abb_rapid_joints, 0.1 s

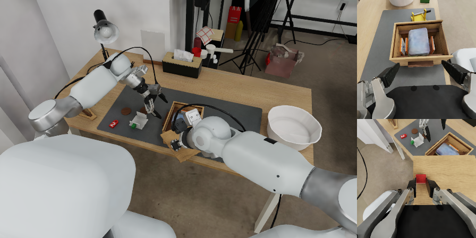R joints 74 40 -97 123 128 -39 16, 431 -30 215, 35 42 -83, 75 -66 -2, 26. L joints -20 -63 43 -43 -26 15 82, 660 93 126, 2 -62 -79, -100 -4 0, 100. Camera -74 -188 968, 63 18 -75, 28 -96 0
T_ROB_R: MoveAbsJ [73.7,40.5,-96.9,123.2,128.5,-39.1,15.9], vmax, fine, tool0;
T_ROB_R: g_MoveTo 25.9;
T_ROB_L: MoveAbsJ [-20.2,-63.1,43.3,-43.5,-26.3,14.6,81.6], vmax, fine, tool0;
T_ROB_L: g_MoveTo 100.2;

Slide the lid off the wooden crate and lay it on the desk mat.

T_ROB_R: MoveAbsJ [73.2,43.7,-99.6,114.4,127.6,-39.1,13.2], vmax, fine, tool0;
T_ROB_R: g_MoveTo 0.0;
T_ROB_L: MoveAbsJ [-23.0,-69.2,44.9,-42.3,-24.9,18.6,81.5], vmax, fine, tool0;
T_ROB_L: g_MoveTo 100.4;
